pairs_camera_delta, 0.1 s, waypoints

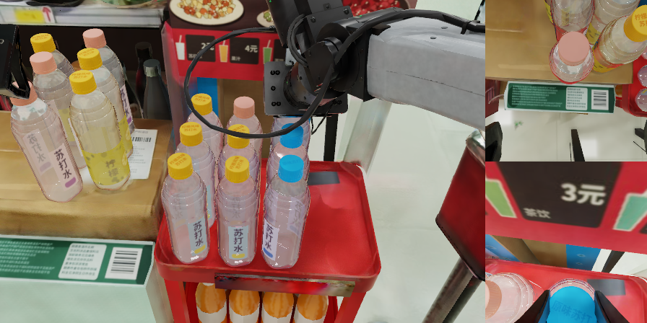R 74 -92 587, -4 -1 100, 100 -3 4, 30. L -284 -77 429, -1 30 95, 100 -1 1, 98. Camera 551, 1 -72 -70

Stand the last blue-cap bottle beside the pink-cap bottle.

R: position x=-10 y=-23 z=-8 rotation rx=+6.5 ry=+0.3 rz=+3.9 grip=-12 | L: position x=+0 y=+0 z=+0 grip=+1
